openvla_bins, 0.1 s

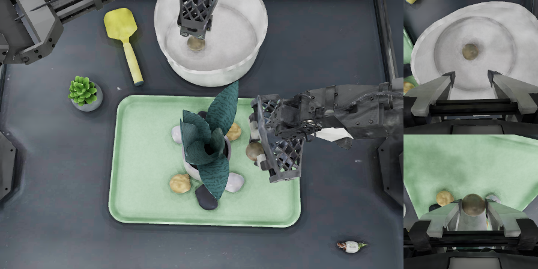R 106 33 752, -26 32 91, 19 94 -28, 38. L 0 -226 778, -2 28 96, 18 -94 28, 54. Camera 791, 1 -28 -96

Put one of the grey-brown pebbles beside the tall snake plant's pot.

125 131 135 128 128 128 82 126 131 140 128 128 128 223
